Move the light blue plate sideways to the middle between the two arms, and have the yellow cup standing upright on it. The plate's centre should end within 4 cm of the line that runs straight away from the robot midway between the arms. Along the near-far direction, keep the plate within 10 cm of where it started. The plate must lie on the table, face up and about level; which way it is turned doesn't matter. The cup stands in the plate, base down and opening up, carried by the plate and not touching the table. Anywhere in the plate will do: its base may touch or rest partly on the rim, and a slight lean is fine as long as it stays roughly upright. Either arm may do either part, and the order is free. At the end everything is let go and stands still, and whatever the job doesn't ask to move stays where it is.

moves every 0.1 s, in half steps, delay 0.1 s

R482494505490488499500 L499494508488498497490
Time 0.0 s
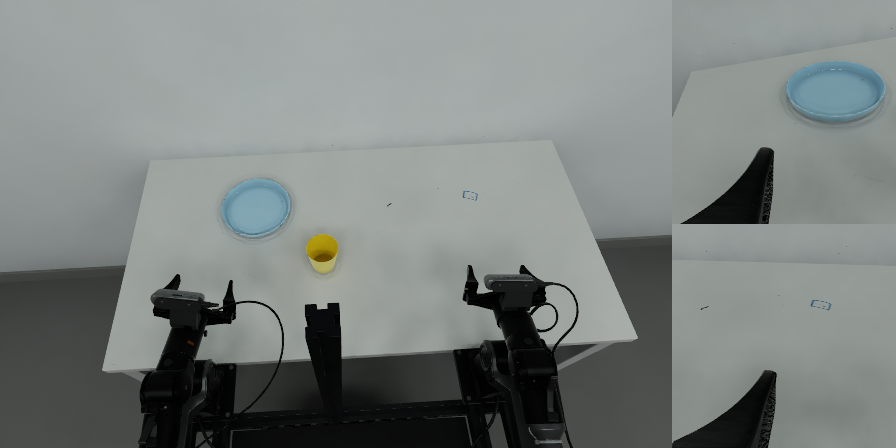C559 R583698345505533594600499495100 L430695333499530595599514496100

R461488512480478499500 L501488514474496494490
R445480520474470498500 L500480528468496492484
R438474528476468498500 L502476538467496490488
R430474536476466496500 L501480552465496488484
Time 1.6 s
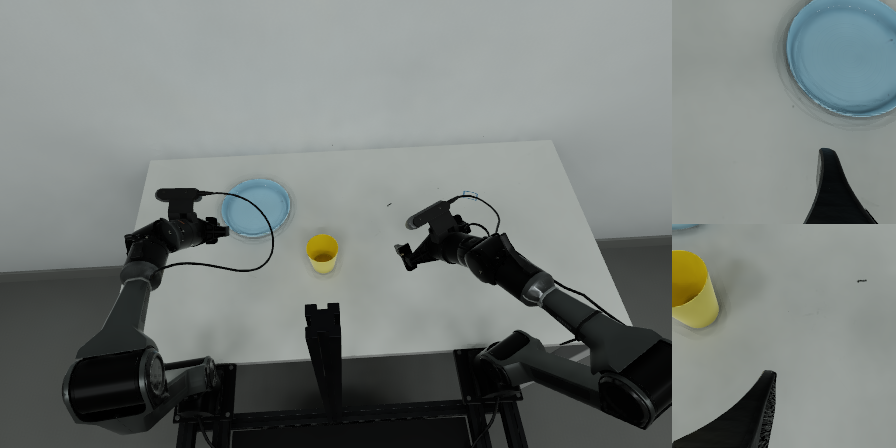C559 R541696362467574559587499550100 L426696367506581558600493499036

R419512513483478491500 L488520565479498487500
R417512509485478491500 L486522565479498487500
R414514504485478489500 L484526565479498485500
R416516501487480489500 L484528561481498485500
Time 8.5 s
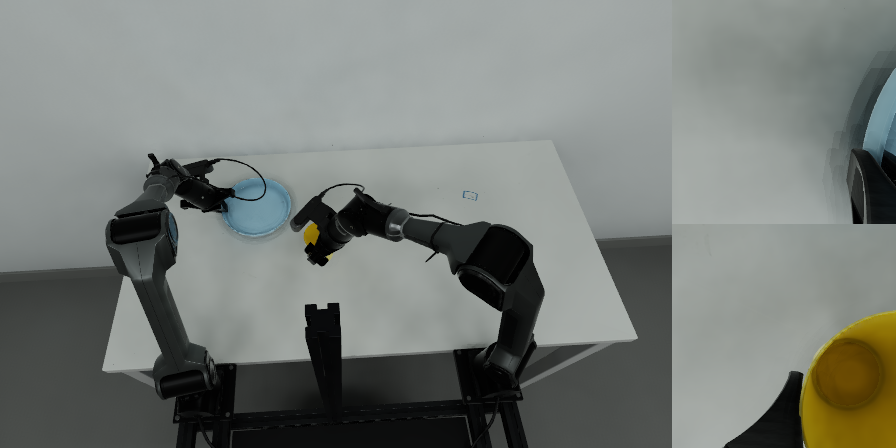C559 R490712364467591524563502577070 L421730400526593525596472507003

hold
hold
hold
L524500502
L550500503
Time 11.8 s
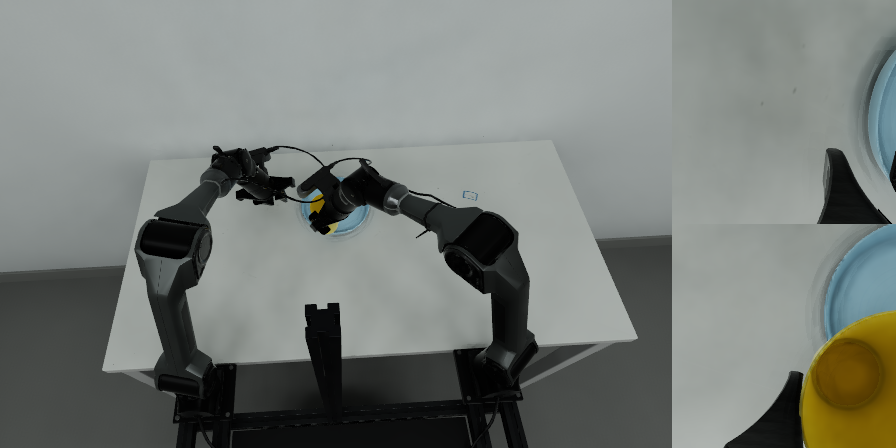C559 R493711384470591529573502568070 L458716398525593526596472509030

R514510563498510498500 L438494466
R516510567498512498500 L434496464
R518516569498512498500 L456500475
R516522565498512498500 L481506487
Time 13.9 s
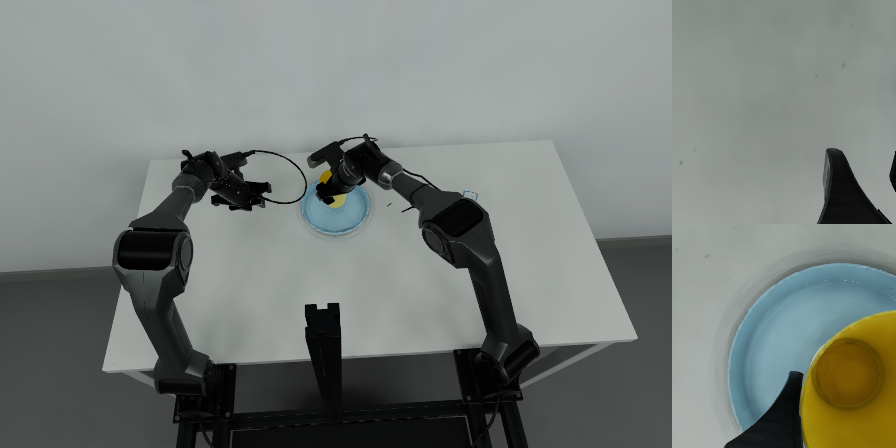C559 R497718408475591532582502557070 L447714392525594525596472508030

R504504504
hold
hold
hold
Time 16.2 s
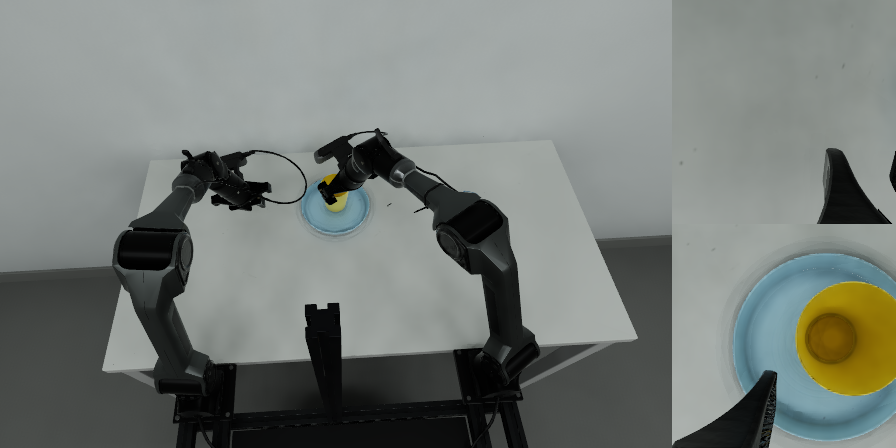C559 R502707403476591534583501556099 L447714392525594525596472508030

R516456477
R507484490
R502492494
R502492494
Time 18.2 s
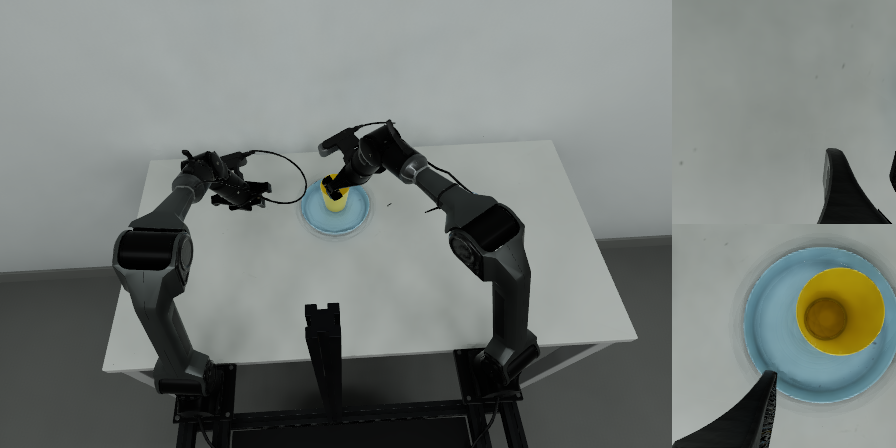C559 R505699399476591533583501556099 L447714392525594525596472508030

done
